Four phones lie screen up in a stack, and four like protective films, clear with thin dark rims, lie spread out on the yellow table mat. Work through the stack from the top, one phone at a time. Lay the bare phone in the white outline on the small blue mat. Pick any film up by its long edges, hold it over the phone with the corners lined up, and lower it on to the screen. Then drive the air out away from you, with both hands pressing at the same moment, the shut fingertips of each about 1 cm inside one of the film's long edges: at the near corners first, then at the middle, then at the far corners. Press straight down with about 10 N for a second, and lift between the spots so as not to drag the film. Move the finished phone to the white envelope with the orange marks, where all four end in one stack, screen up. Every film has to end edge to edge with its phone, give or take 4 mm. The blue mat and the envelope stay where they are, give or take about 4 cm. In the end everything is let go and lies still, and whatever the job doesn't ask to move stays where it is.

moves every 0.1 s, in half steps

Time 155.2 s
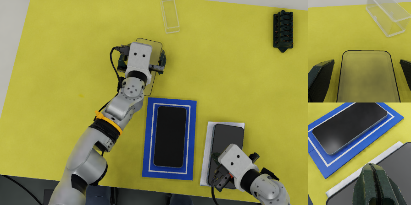C578 R529728264445565553571503570000e567687200 L491738334519549585597503476079e462700259

R511492509
R509494507
R504496504
hold
hold
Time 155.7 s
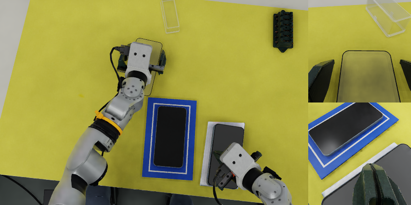C578 R531727265446564555572501569000e567687200 L491738334519549585597503476079e462701259

hold
hold
L500510494
L499520486500502502500
L499528488
L500528494
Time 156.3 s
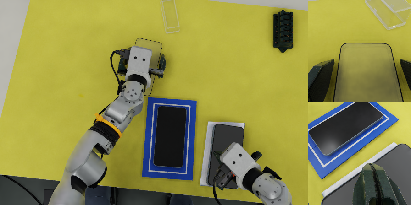C578 R531727265446564555572501569000e567687200 L491741332520549585597503476079e461702258

L498520500
L494512500
L494512498
L496512496
L496512496498500502483
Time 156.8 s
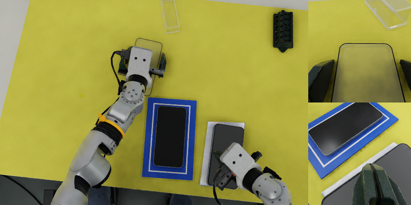C578 R531727265446564555572501569000e567687200 L491742333520548586597503476076e463701258

L496512494498500502483
L498510494498500502490
L498510494496500502492
L498510496496500502492
L498510496496500502493
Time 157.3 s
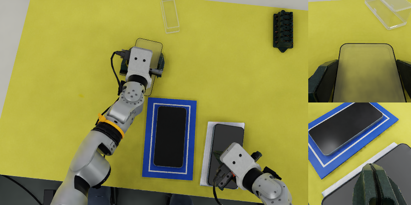C578 R531727265446564555572501570000e567687200 L491742333520547586597503476070e463702258

L496488496
L498464496
L504466496
L510470501
L511476507506500494490
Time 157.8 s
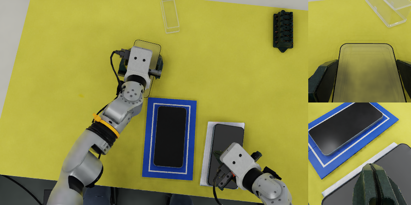C578 R531727265446564555572501570000e567687200 L490740331519551584597506475070e459703258

L507480508506500494490
L505480508506498494490
L505480508506498494490
L503482508506498496490
L502488506
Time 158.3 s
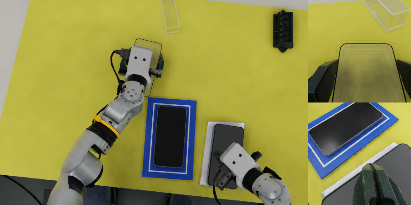C578 R531727265446564555572501570000e567687200 L491739332519550585597505475070e459703258

L500490506
L500494504
hold
hold
hold
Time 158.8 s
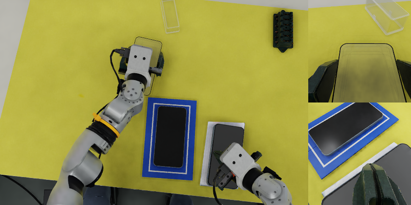C578 R531727265446564555572501570000e567687200 L491738332519549585597505476070e459702259

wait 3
Le489480513
hold
L494506498
L498512494
L494500502
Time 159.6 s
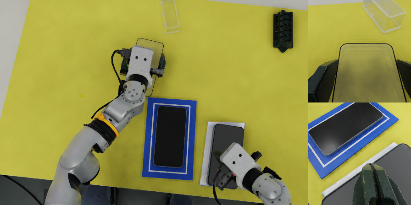C578 R531727265446564555572501570000e567687200 L492739332520549585597503475070e458700260

L492496505
L494496504
L498494504
L498496502
hold
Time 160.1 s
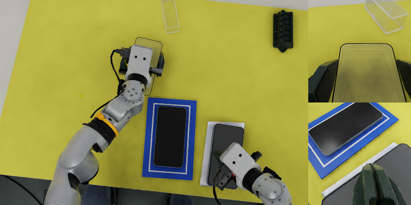C578 R531727265446564555572501570000e567687200 L491738332519549585597505476070e458700260

hold
hold
hold
L510496473500498500490
L518492446500496500490
L530494421498496498490
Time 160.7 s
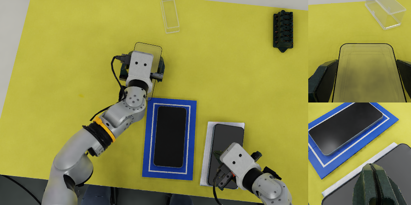C578 R531727265446564555572501570000e567687200 L492738327516549586598505478070e455703259

L542490417500498496490
L534490423500496498490
L532490425502494500490
L530494423500494500490
L530496423500494498490
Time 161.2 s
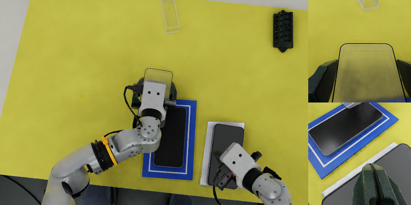C578 R531727265446564555572501570000e567687200 L498737310513549586598504483070e453709254

L528494424502494498490
L527496428502494498490
L525494434504494498490
L518494452
L515500461502496500490
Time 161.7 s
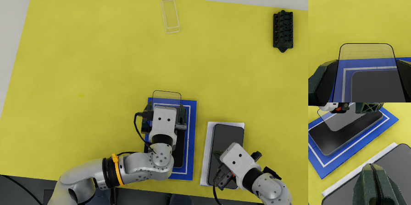C578 R531727265446564555572501570000e567687200 L503736296509549587599504487070e456714249

L511506465
L512508467500496498490
L510506473e512520471
L510504477e514520471
L507502481
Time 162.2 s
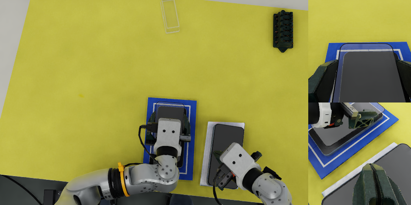C578 R531727265446564555572501570000e567687200 L505738290508549587599504489070e458717244

L505500486
L509502483502498500490
L509504481
L507504485
L501504490e505510482
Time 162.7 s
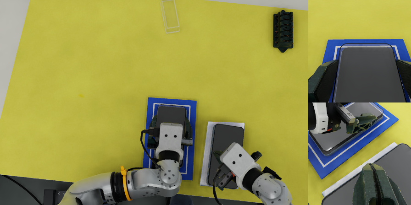C578 R531727265446564555572501570000e567687200 L506738288507548588599504490070e459718243

L503502492e505510482
L502500496
L504498498
L506500496
L504500496
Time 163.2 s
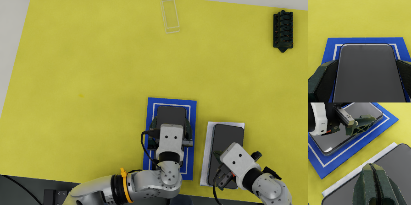C578 R531727265446564555572501570000e567687200 L506738288506548588599504490070e460719241

hold
hold
hold
hold
L500500500500500500514
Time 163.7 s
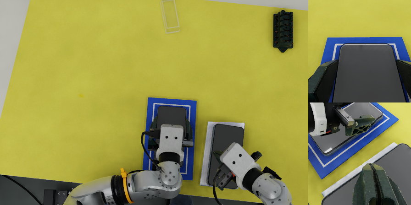C578 R531727265446564555572501570000e567687200 L506738287507548588599504490071e460719241

L500502500500500500510
L500500500500500500507
hold
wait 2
L500490500
L500480500
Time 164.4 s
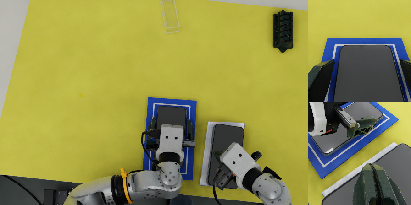C578 R531727265446564555572501570000e567687200 L506737287507547588599504490079e459719240

L495478484496514500500
L490484471492530503500
L487490461490540505460e447508490
L495492454488544505460e451506488
L493494454490544505460
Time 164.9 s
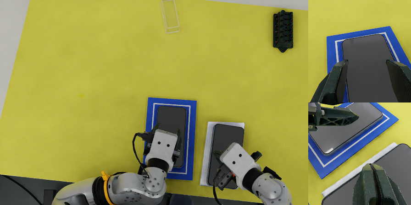C578 R531727265446564555572501570000e567687200 L504735281525552582594506468040e451719240

L489494459492544505460
R484504497 L493500454490544503467
R467506492 L492504452488544503484
R449510488 L492504452488544505500
R439514485 L490504453488544505500
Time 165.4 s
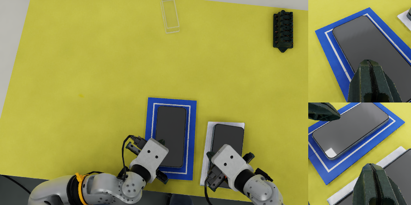C578 R525728264447564556572499569000e567688201 L501735273547558566579506439000e439716242

R439520483 L493504458490538503500
R444522482 L491504467490532503500
R455522483 L494502474492526503500
R465518485 L495502482494518502500
R473516488e499506512 L495502484494514502500
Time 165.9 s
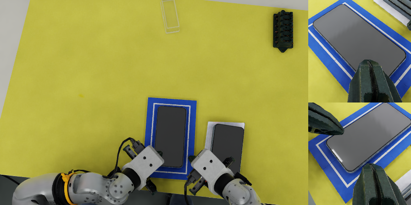C578 R516731262447564555572500569000e566693203 L499735267559562552564504423000e432711243

R475514490e501504512 L493502486496514502500
R477512492 L491502489496514502500
R475510492 L493500488496512502500
R477510492 L493500490496510502500
R479510492 L493502490496510502500
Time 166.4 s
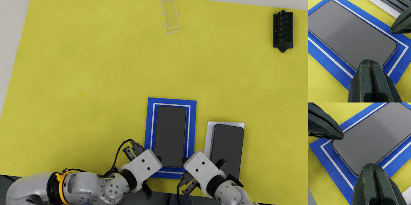C578 R512733261447564555572500569000e566695205 L499735264563564544555503417000e430709243

R483508493 L493502492498508502500
R488506495 L494502498
R492502495 L494500500
R494500496 L494502502
R494500496 L494502504
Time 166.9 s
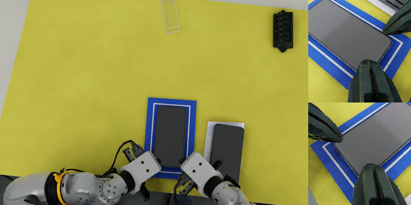C578 R511734261447565555572500569000e565696205 L499735263564565541552502415000e429708243

R494500496 L494502504
R494500496 L494502504
L496502504
L496502502
hold
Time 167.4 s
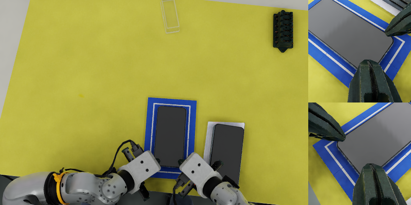C578 R510734261446564554572501570000e565696206 L498736263564565542553503415000e428708243

hold
hold
hold
R500506500494500494500 L500508500
R498514500489500489500 L498516502
R500520494489500491500 L498518500
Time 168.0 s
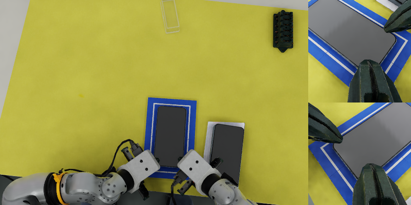C578 R510735262449567554571498570000e565697208 L498737263563565542553502415000e428708243

R501522484492500497500 L496516496
R505520486 L495514492
R505518492 L495514492
R507522489 L495518490
R509522487494500498500e504488498 L493518490
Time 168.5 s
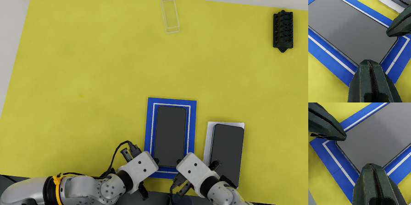C578 R510736261448566554571498570000e565697207 L497738263565563543554502416000e427709241

R509520489492502497500e504488502 L493518490496502504500
R509520487490502497500 L493518490496502506500
R509520487490502497500 L493518490496502506500
R511520489490502497500 L493518490496502506500
R511520489490502495500 L493518490496502506500
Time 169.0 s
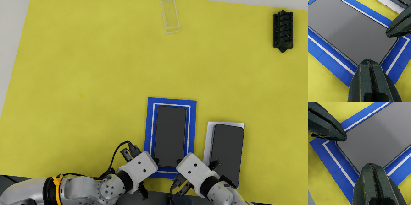C578 R510737261448566554571498571000e566696207 L498738263565562543554502416000e426709240

R511518489492502495500 L493518490494502506500
R509518487492502497500 L493516490494502506500
R511520489492502497500 L493518490494502506500
R511520489490502497500 L493516492496502506500
R511520489490502495500 L493516492496502506500
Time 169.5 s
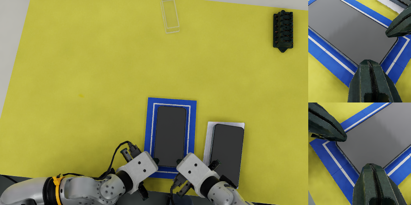C578 R510737261447565554571498571000e566696207 L498738263565562543554502416000e426709240

R511520487490502495500 L493516492496502506500
R511520487490502495500 L493516492496502506500
R511520489492502495500 L493516492496502506500
R511520487490502495500 L493516490496502506500
R511520489490502495500 L493516490496502506500
R511520487490502497500 L493516490496502506500
R511520487492502495500 L493518490496502506500
R511518489492504495500 L493518490496502506500
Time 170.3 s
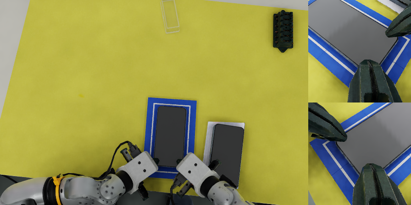C578 R510737261447566554570498571000e566696208 L498738263565562543554502416000e427709241

R506502496490504497500 L498502496494502506500
R502484502490502497500 L502484502494502506500
R506480524492502497500 L504480526496502506500
R506478548 L506478548
R507492562 L505492560
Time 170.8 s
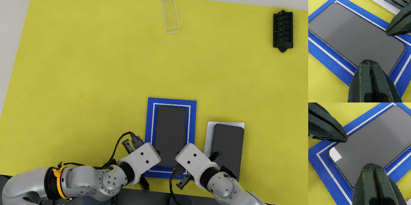C578 R510733267449568553571497571000e566697214 L498735269564565542553504415000e429707245

R510506555494502500500 L504500558
R509514543492502501500 L502504552
R511512537494502498500 L503500544
R510516527 L502504532
R509520517 L504510522
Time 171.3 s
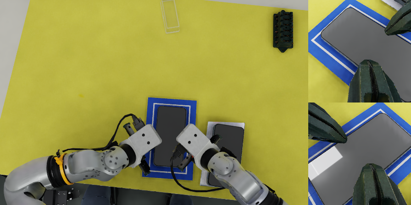C578 R510735275449570550571501571000e564699221 L499737277563566541553502415000e430704249

R509514509 L503508514
R506508506 L500510502
R506508502 L498510498
R508512499 L498512494
R510514495 L495516492
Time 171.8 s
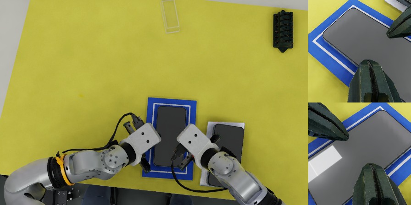C578 R510736275448568552570500571000e563700221 L499738278564564542554502416000e430705248

R512518493 L493520488
R512520493 L491522489
R512518493494504496500 L491520489496502504500
R512518493494504496500 L491520489494502506500
R509518491492504497500 L493520488494502506500
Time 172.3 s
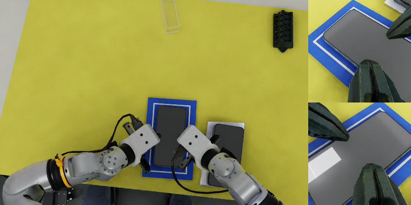C578 R510736275447567553570499571000e564700220 L499738278566562543554502416000e429706247

R511518491492504497500 L491520489494502506500
R511518491492504497500 L491520491494502506500
R509518491492504497500 L491520489495502508500
R509518491492504497500 L491520489495502508500
R509518491492502497500 L493520488495502508500
R512518493492502497500 L491522489497502508500
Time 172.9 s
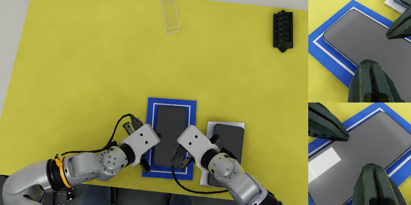C578 R510736275447567553570499571000e564700220 L499738278566562543554502416000e429706247

R511518491492504497500 L491524489497502508500
R512516493492504497500 L491524489494502506500
R509518491492504497500 L491524489494502506500
R511518491492502497500 L491524489495502508500
R512518493494502496500 L491524489495502508500
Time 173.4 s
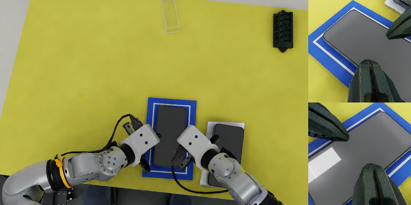C578 R510736275447567553570499571000e564700220 L499738278566561544554502416000e429706247

R509518491492504497500 L491524489495502508500
R512518493492504497500 L491522489495502508500
R508502497492504497500 L498502496495502508500
R504486506492504497500 L502484504495502508500
R508482529494504496500 L502482528494500506500
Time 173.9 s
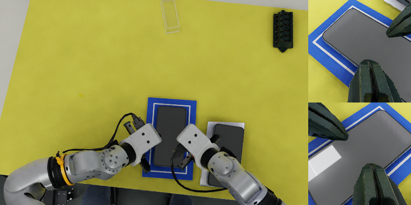C578 R511736276449569551571499571000e563700222 L499738279564565542552503415000e430705249

R508480554 L504478552
R509488567 L505486568
R513502559 L505496562
R514506553 L504500556
R513504545 L504498550
